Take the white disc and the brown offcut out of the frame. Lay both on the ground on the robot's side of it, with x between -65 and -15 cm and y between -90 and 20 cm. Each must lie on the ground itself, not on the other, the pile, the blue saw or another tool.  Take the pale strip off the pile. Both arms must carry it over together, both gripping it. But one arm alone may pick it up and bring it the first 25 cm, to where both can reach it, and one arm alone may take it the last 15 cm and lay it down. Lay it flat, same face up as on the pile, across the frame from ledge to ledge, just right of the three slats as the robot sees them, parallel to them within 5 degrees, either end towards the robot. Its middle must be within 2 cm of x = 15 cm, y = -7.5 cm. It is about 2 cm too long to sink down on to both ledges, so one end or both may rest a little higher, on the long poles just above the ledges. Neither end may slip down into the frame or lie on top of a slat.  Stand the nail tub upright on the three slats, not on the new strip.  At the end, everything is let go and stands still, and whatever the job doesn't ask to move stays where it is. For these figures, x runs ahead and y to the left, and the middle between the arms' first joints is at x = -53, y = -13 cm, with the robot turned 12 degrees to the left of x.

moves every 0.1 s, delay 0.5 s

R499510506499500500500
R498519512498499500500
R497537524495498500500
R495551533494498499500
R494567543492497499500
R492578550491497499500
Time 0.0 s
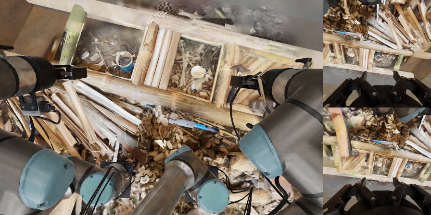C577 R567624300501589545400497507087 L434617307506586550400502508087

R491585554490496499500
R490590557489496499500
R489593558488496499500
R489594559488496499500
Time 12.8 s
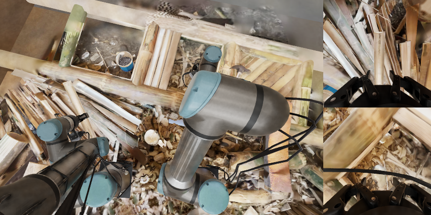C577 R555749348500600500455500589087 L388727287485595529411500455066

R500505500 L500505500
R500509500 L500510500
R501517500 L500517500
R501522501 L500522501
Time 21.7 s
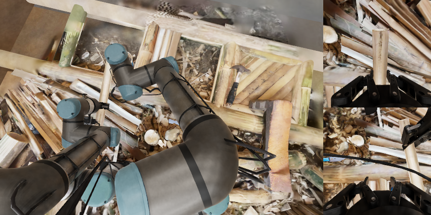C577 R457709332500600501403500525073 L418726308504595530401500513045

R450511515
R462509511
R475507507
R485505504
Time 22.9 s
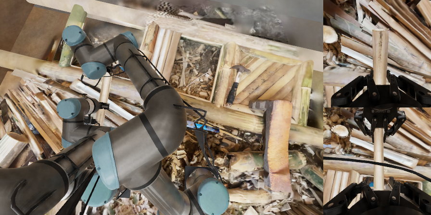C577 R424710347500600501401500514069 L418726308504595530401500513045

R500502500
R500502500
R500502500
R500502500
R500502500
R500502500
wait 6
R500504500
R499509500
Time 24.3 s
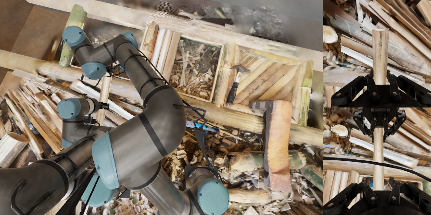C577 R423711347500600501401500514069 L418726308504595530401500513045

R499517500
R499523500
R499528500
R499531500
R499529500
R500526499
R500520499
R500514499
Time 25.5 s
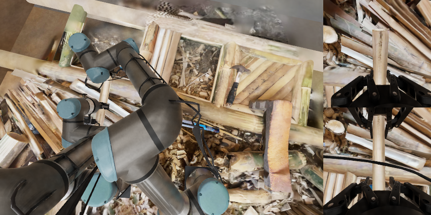C577 R423722347500600501401500514069 L418726308504595530401500513045

R500500500500500500460
R499500500500500500460
R500500500500500500460
R508500505500501500460 L508500504
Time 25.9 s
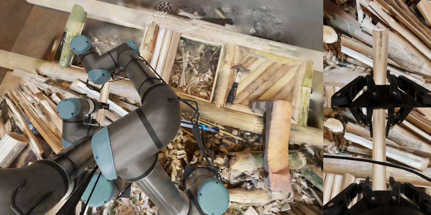C577 R423724347500600500401500514058 L418726308504595530401500513045

R517500509 L515500509500502500490
R533500517500504500490 L528500517500504500490
R546499523501506501490 L539501524500506500490
R559498530501507501490 L550501531500507500490
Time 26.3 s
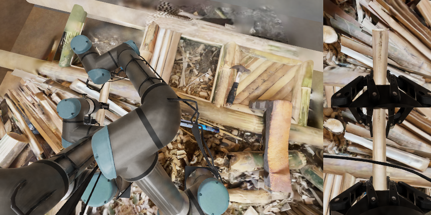C577 R423724347500600500401500513045 L418726308504595530401500513045

R569497534501508501490 L558501536500508500490
R576497538501509500490 L564501540500509500490
R580497539501510500490 L568501542500509500490
R582497540500510500490 L570501543500510500490
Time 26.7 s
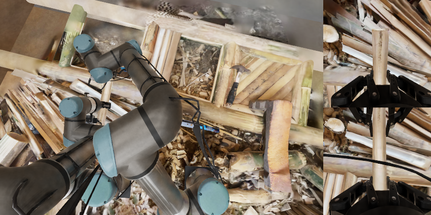C577 R428725349501600499401501515045 L422726310504595529401500515045

R583498541500510500490 L571501544500510500490
R584498541500510500490 L571501544500510500490
R584498541501510500490 L571501544500510500490
R584498540501510500490 L572501544500510500490
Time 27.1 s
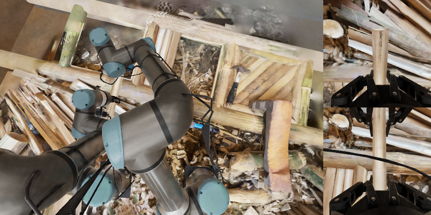C577 R445725357500600500402500522045 L436726319507595529402500522045

R584497540501510500490 L572501544500510500490
R584497540501510500490 L572501545500510500490
R584497540501510500490 L572501545500510500490
R583498539500510500490 L571501544500510500490
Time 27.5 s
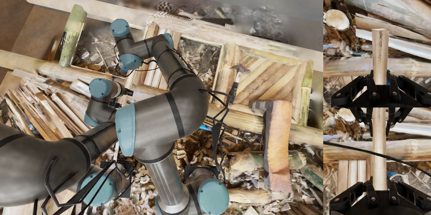C577 R465726367500600499405501530045 L453726329509595529405500530045

R582500538500510500490 L570502543500510500490
R576500535500509500490 L565502540500509500490
R570500532500509500490 L560502537500508500490
R555500526500507500490 L547501529500507501490
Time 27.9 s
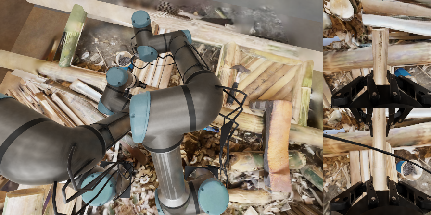C577 R485725376500600500407500538045 L470726340512595528408500538045

R543500520500505500490 L536501522500505501490
R528499513501504500490 L524501514500503501490
R517499508 L515501509
R510499505 L508501504
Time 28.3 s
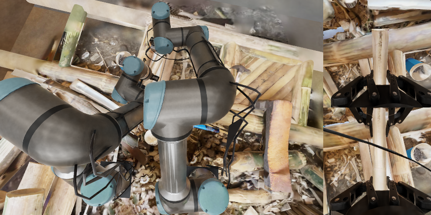C577 R504725385500600500411500545045 L486727350514595527411500545045

R505499503 L504501502
R503499502 L502501501499500500526
R501499501 L501501501499500500526
L501501500499500500526
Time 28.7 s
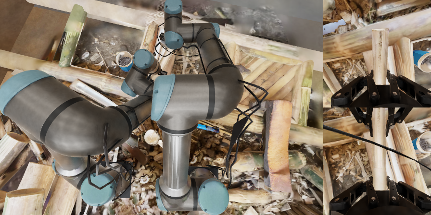C577 R514725390500600499413500549046 L495727355515595527413500549045

L500501500500500500526
L500501500500500500526
L499501500500500500512
hold
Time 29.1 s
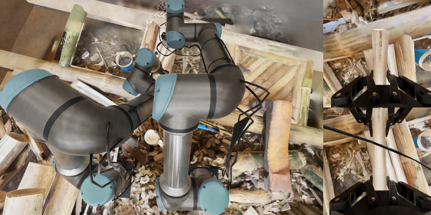C577 R515725390500600500413500549045 L496726356514595526413500549045

hold
hold
hold
hold
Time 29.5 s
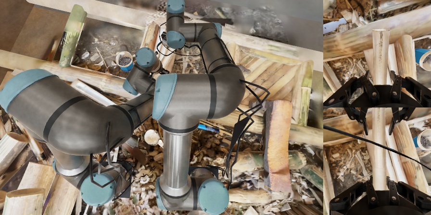C577 R515725390500600500413500550045 L496726356515595526413500549072

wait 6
R501500501 L497491499
L494482497
R503501502500498500490 L483473500498499500500
R505501504 L473465502497498501500
R513503508500494500490 L456468512495496501492
R521505513500492500490 L442473522493494501492
R531508519501488499490 L427482532491492502487
R538510523502485499490 L417490540490491502487
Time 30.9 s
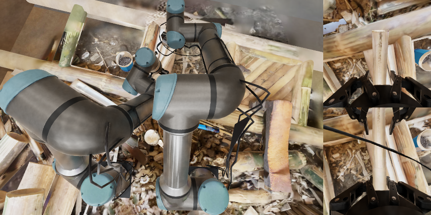C577 R515725390500600501413500550045 L495725356514596526413500549072

R541511525502484499490 L409496545489490502485
R541513526502484499490 L405502548488490503489
R534515521502486499490 L403504549487490503485
R527518517501489499490 L402506549487490503488
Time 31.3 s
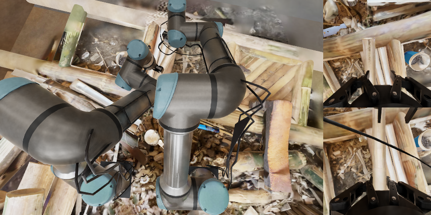C577 R518725393500600501411500545045 L484718359512597522411501546068

R519519511501493500490 L406509547487490502485
R512521507500496500490 L411513545488491502488
R508520504 L425521538490492502490
R504518502 L438528531492494502493
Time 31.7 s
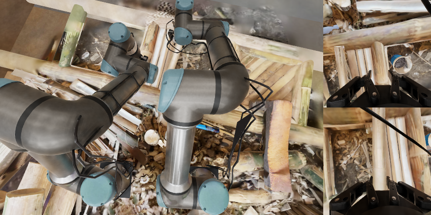C577 R527727399501600503406500533045 L462718370509599513408503538056

R503515501 L456535522494495501500
R502512500 L470538515496497501500
R501509500 L483534509
R501506500 L491528505
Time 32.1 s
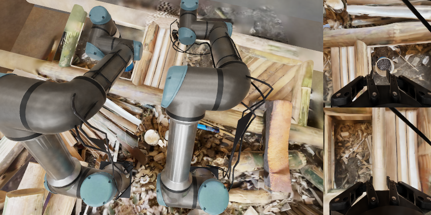C577 R532731401501600504404500527045 L440720381506600503405504530044

R501505499500500500516 L495519503
R501505499500500500516 L498512502
R501504499500500500516 L499507502
R501504499500500500516 L500503501
